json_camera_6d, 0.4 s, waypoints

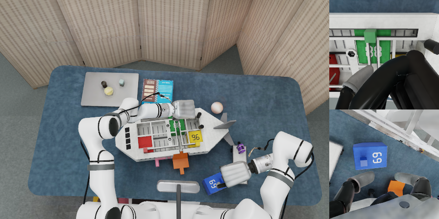R 246 299 1111, -25 48 84, -88 25 -40, 34, tips 3 96 124, -8 127 146, -14 80 85, -30 80 74, -46 82 67. L 84 42 1222, -1 50 87, 99 -10 7, 34, tips 8 94 125, 27 124 145, 22 86 74, 40 82 70, 57 84 61. Camera 1337, 1 -40 -92
{"right": {"position": [0.246, 0.299, 1.111], "rotation": [0.407, 0.838, -0.363, -0.879, 0.252, -0.405], "gripper": 0.034, "thumb": [0.003, 0.096, 0.124], "index": [-0.008, 0.127, 0.146], "middle": [-0.014, 0.080, 0.085], "ring": [-0.030, 0.080, 0.074], "little": [-0.046, 0.082, 0.067]}, "left": {"position": [0.084, 0.042, 1.222], "rotation": [-0.125, -0.861, 0.494, 0.992, -0.104, 0.069], "gripper": 0.034, "thumb": [0.008, 0.094, 0.125], "index": [0.027, 0.124, 0.145], "middle": [0.022, 0.086, 0.074], "ring": [0.040, 0.082, 0.070], "little": [0.057, 0.084, 0.061]}}

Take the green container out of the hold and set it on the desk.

{"right": {"position": [0.246, 0.299, 1.111], "rotation": [0.407, 0.838, -0.363, -0.879, 0.252, -0.405], "gripper": 0.040, "thumb": [0.003, 0.097, 0.123], "index": [-0.008, 0.127, 0.146], "middle": [-0.014, 0.080, 0.085], "ring": [-0.030, 0.080, 0.074], "little": [-0.046, 0.082, 0.067]}, "left": {"position": [0.055, 0.023, 1.269], "rotation": [-0.127, -0.908, 0.398, 0.989, -0.084, 0.124], "gripper": 0.040, "thumb": [0.008, 0.095, 0.124], "index": [0.027, 0.124, 0.145], "middle": [0.022, 0.086, 0.074], "ring": [0.040, 0.082, 0.070], "little": [0.057, 0.084, 0.062]}}
